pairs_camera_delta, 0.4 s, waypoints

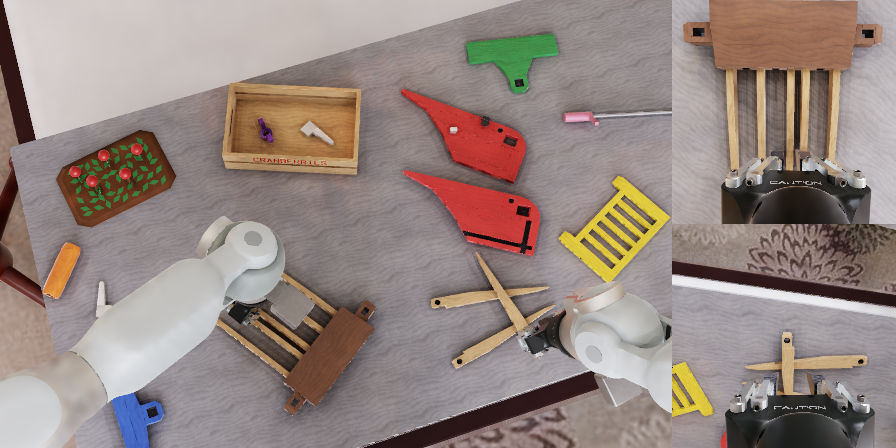R 288 155 1328, -13 9 99, -90 42 -16, 37. L -119 133 1392, -3 31 95, -61 75 -26, 16. Camera 1458, 0 -33 -95

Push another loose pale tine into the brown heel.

R: position x=-1 y=+2 z=+47 rotation rx=+0.1 ry=+0.7 rz=+0.4 grip=+1 | L: position x=+0 y=+0 z=+0 grip=-1
